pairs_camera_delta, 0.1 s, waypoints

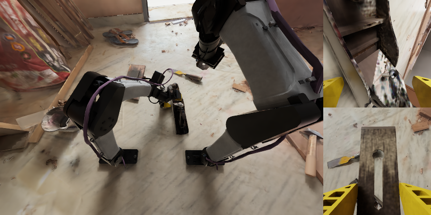R 204 -215 413, 40 -7 91, 74 61 -28, 55. L 81 -32 576, 79 34 50, 61 -39 -69, 93. Camera 570, 0 -39 -92

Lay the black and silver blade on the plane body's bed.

R: position x=+0 y=+0 z=-1 rotation rx=-0.6 ry=+0.0 rz=+0.4 grip=-40 | L: position x=+1 y=-3 z=-9 rotation rx=+1.5 ry=+2.2 rz=-0.3 grip=+1
